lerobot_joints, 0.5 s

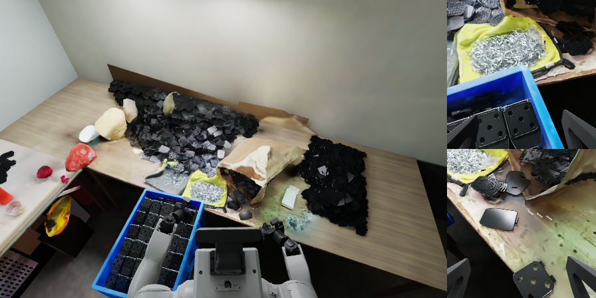R joints 30 -23 -8 118 -12 -25 25, 438 -274 116, 78 39 -49, 45 -89 0, 89. L joints -10 27 -6 -124 12 54 19, 505 180 206, 68 -39 -62, -52 -85 -3, 77. Camera -64 31 1389, 65 -4 -76, -2 -100 3
{"right_j1.pos": 29.9, "right_j2.pos": -23.2, "right_j3.pos": -7.6, "right_j4.pos": 117.6, "right_j5.pos": -11.8, "right_j6.pos": -24.9, "right_j7.pos": 25.0, "right_grip.pos": 99, "left_j1.pos": -10.3, "left_j2.pos": 27.2, "left_j3.pos": -5.9, "left_j4.pos": -123.7, "left_j5.pos": 12.2, "left_j6.pos": 53.7, "left_j7.pos": 19.4, "left_grip.pos": 85}

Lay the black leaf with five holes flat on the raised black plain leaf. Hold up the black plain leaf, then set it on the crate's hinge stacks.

{"right_j1.pos": 26.6, "right_j2.pos": -33.3, "right_j3.pos": -6.9, "right_j4.pos": 110.8, "right_j5.pos": -13.4, "right_j6.pos": -20.6, "right_j7.pos": 37.5, "right_grip.pos": 99, "left_j1.pos": 13.0, "left_j2.pos": 44.5, "left_j3.pos": -28.7, "left_j4.pos": -114.3, "left_j5.pos": 25.3, "left_j6.pos": 52.7, "left_j7.pos": 27.0, "left_grip.pos": 80}
